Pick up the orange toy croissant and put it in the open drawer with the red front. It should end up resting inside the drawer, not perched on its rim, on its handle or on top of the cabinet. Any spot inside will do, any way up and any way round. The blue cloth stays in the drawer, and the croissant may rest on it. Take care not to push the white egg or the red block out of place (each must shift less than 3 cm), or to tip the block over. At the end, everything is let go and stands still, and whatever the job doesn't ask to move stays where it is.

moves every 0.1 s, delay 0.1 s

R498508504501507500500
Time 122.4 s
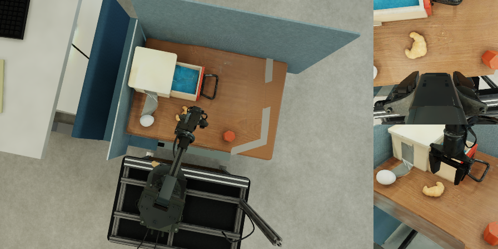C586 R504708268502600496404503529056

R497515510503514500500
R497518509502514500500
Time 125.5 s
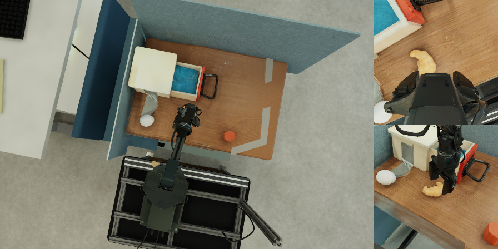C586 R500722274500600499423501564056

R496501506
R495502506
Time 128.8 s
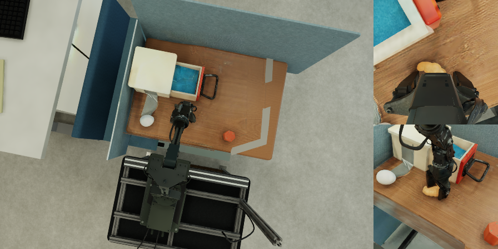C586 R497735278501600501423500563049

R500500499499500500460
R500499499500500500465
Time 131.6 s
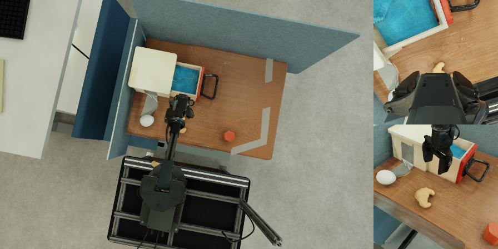C586 R493713279499600498414501551055

R495511495501480499500
R495512495501481499500
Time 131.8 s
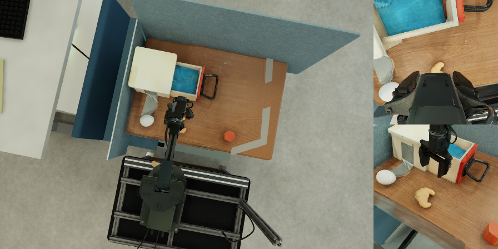C586 R492715278500600498408501538055

R495513495501481500500
R497512496500482500500
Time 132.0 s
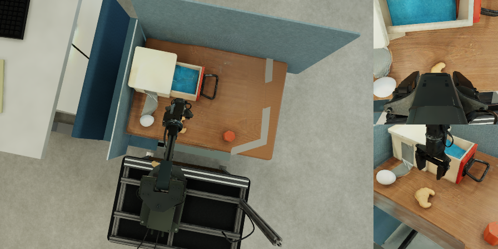C586 R491718277501600499402501521055

R497511497500485500500
R497510497500488500500
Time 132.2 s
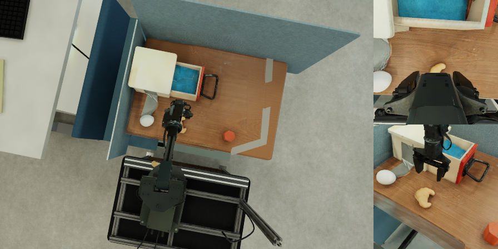C586 R491719276501600500401501512055

R498508497499494500500
R498507498500494500500
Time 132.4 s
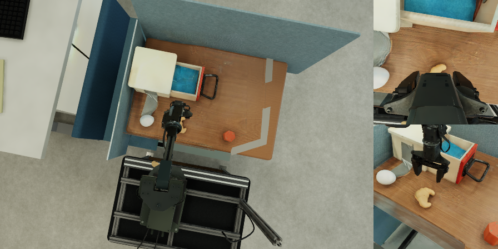C586 R491720276501600500400501505055

R498508498500490500500
R498510497500489500500
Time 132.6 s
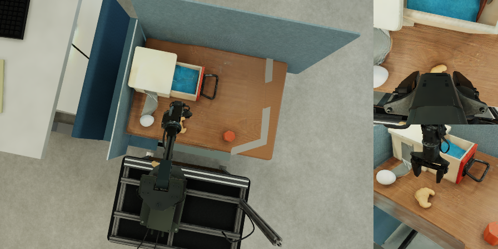C586 R490721276501600500400501500055

R497510498500490500500
R498506498499494500500
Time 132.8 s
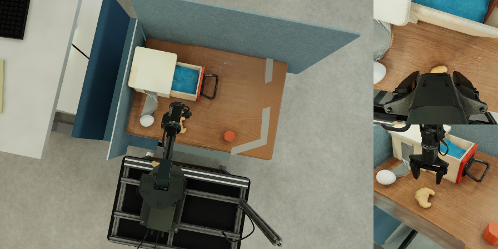C586 R490722275501600500400501493055

R499504499
R500503499
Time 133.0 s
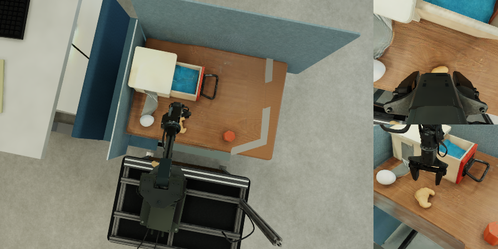C586 R490723275501600500401501490055

R499502499
R499502499
R500503499
R500502499
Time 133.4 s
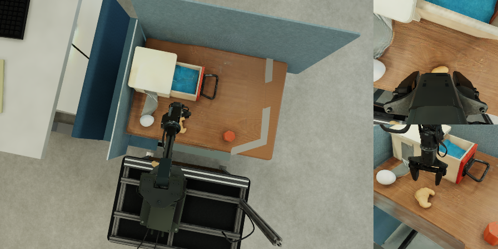C586 R490723275501600500401501489055

hold
hold
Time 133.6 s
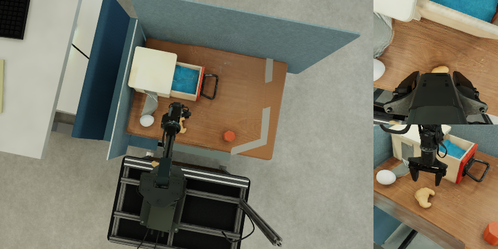C586 R490724275501600499401501489055

hold
R501501497
R502502494501501501500
R502502495
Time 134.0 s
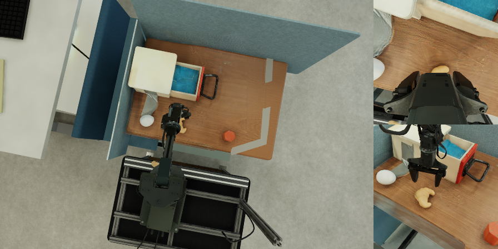C586 R490725274501600499401501488055

R502500496
R502500494
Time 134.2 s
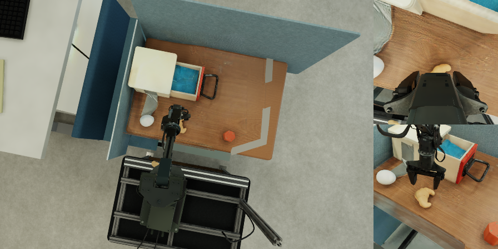C586 R489726273500600499401500488055

R502500495
R503499496
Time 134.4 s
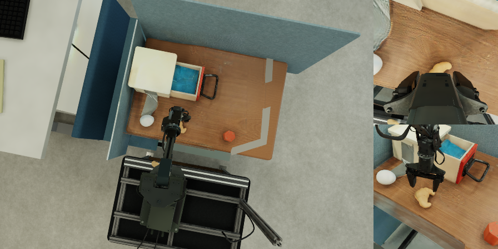C586 R489727271500600498401500488055

R504499496
R503499496
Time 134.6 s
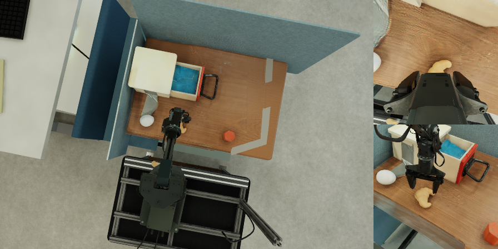C586 R490727270500600498401500488055

R502499496
R503500496
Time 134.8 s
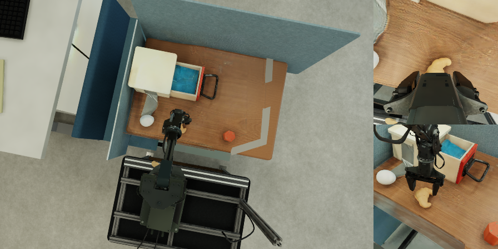C586 R490727269500600498401500488055

R503499496
R502501498
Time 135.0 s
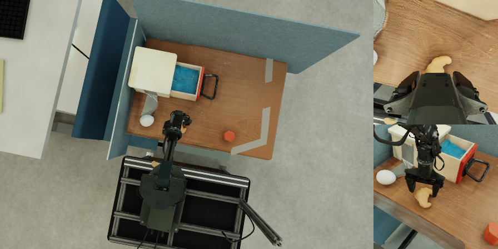C586 R490728268500600498401500488055

R502503500502502500500
R501503500
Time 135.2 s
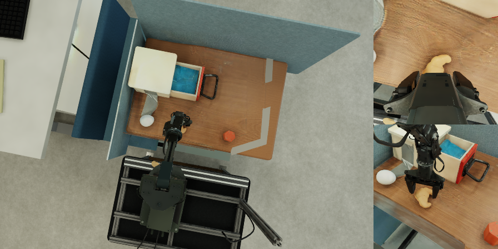C586 R491728268500600499401500488055

R501504500
R501505500
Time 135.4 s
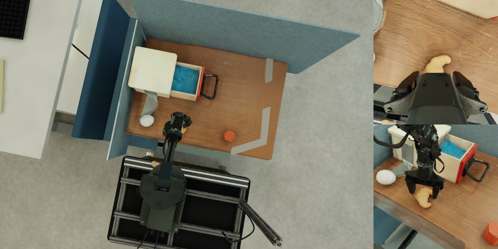C586 R491729268501600500401501488055

R501505500
R501507499
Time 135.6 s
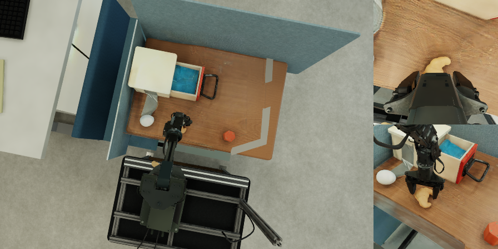C586 R491730268501600501401501488055

R501507499
R501506499
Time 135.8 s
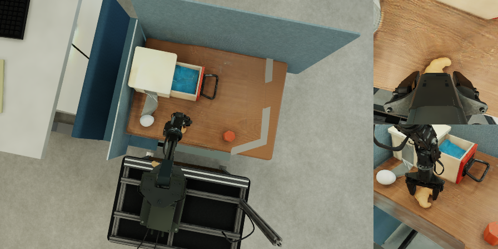C586 R491731268501600501401501489055

R501506500
R501507500
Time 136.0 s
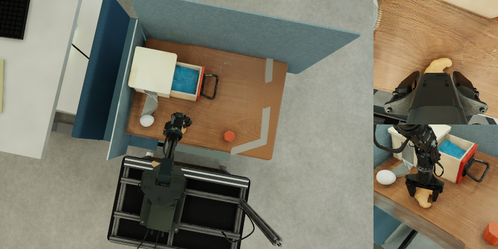C586 R491732268501600501401501489055

R501507499
R501507498
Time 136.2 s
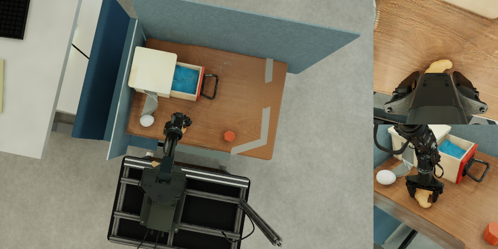C586 R491734268501600501401501489055

R501507499
R500506500
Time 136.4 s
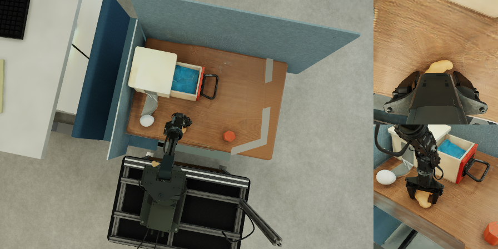C586 R491734268501600501401501489055

R500508500
R500500500500500500500
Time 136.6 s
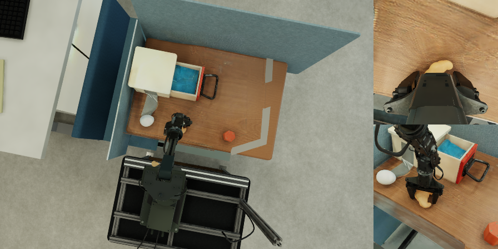C586 R491735268501600501401501488055

R500500500
R500502500
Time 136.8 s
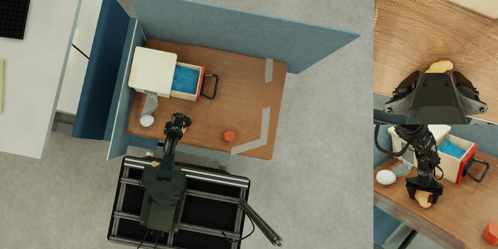C586 R491735268500600501401501488055

R500502500
R501500499
R501498499
R500499499500501500460
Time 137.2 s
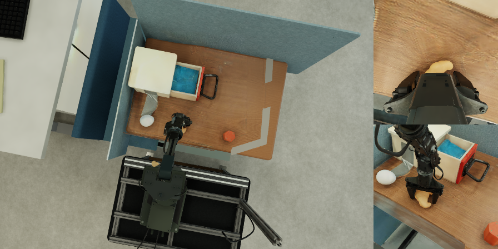C586 R491735268500600501401501488055

R500500499500500500460
R501499500500500500460
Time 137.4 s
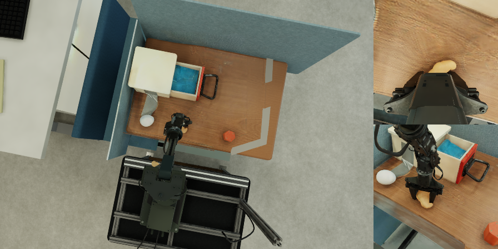C586 R491735268500600501401501488039

R501500499499501500465
R500499500500501500466
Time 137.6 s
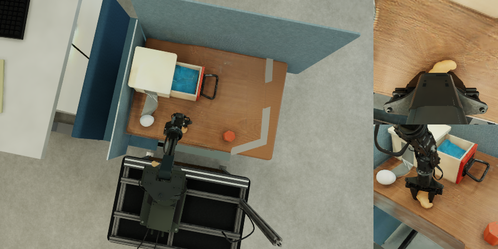C586 R491735268500600501401500488035

R501500500500500500466
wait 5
R500482500
R500464501
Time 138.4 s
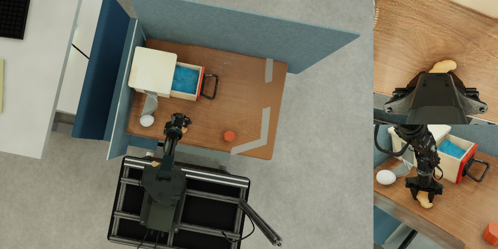C586 R490734267500600500401500487035

R501453510502492500490
R502451518504484499490
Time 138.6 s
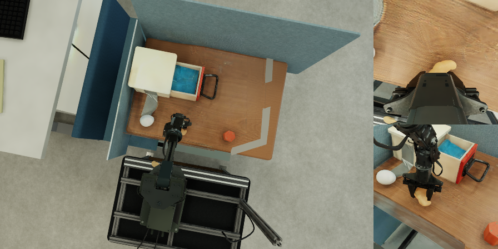C586 R490728266499600497401498486035

R504456525503482499490
R504460529502482499490
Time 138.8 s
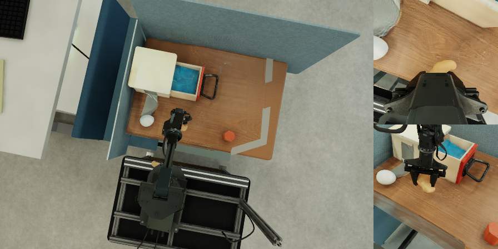C586 R490719270498600498403498475035

R504470533502483499490
R503479535501484499490
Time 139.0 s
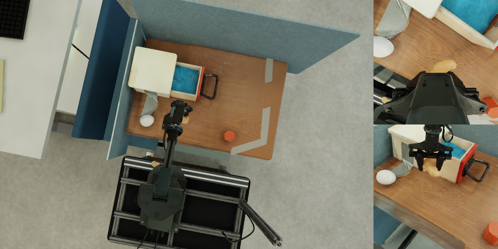C586 R491710277499600500407499463035

R503488527500488499490
R503495527499488499490
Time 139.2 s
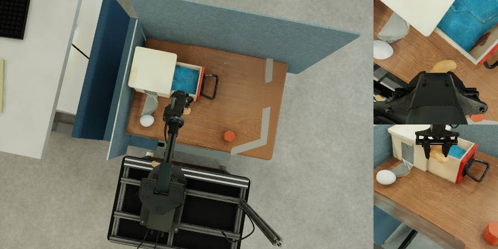C586 R492706283499600501411500454035

R503497533499486499490
R502499530500488499490
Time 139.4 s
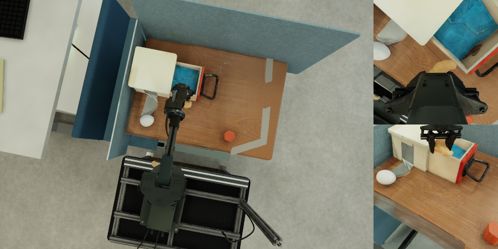C586 R493705289499600501416500446035

R502502529499488499490
R503502533499485500490
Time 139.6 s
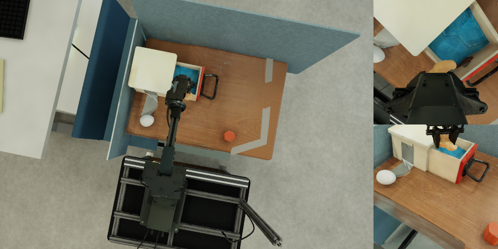C586 R494705295499600501420500439035

R502503529499488499490
R501508523498491499490
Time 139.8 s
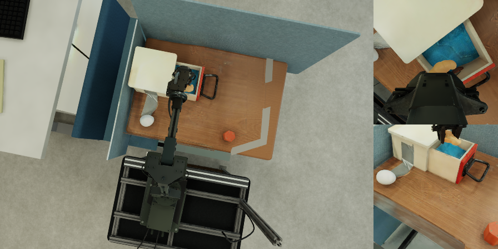C586 R495705301499600501427500432035

R501510522499489499490
R501518516499492499490
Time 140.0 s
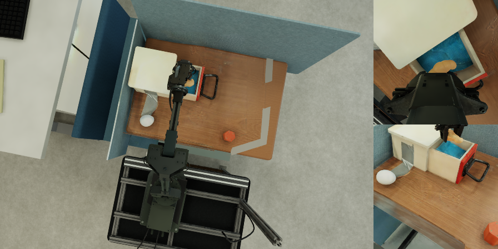C586 R495706306499600501432500427035

R500523509499495500490
R499519506500496499490
